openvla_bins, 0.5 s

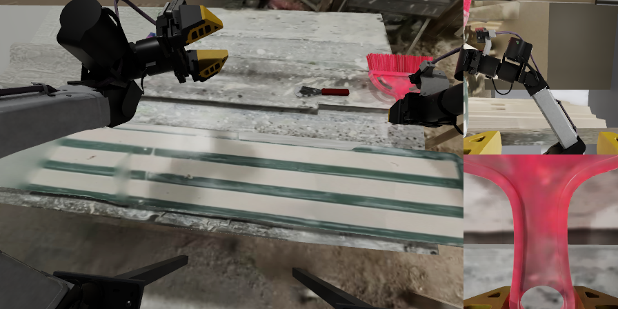R 442 -96 532, 7 5 100, 99 10 -8, 29. L -23 -193 349, 98 -21 -5, -13 -40 -91, 49. Camera 513, -5 -37 -93

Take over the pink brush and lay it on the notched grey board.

127 131 134 129 126 128 0 128 128 128 128 128 128 134
